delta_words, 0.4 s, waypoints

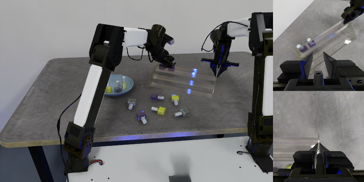R 390 501 932, 7 98 18, 93 0 -38, 4. L 150 452 953, 49 74 46, 57 13 -81, 33. Camera 581, 0 53 85, 100 1 0

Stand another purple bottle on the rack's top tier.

R right 0 tipaway 0 close 4 L left 28 down 39 near 89 tipnear 2 cw 17 tipleft 22
